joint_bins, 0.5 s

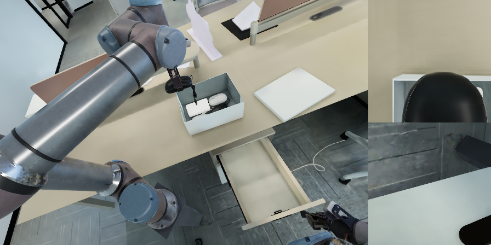R joints 40 -57 157 -157 -64 -95, 268 -218 143, 3 66 -75, -62 60 50, 0. L joints 82 -100 103 -93 -90 39, 435 365 558, 1 0 -100, 72 70 0, 61. Camera 88 -1 1012, 35 45 -82, 49 -84 -25

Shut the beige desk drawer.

152 131 121 120 140 152 0 135 131 139 113 130 135 60
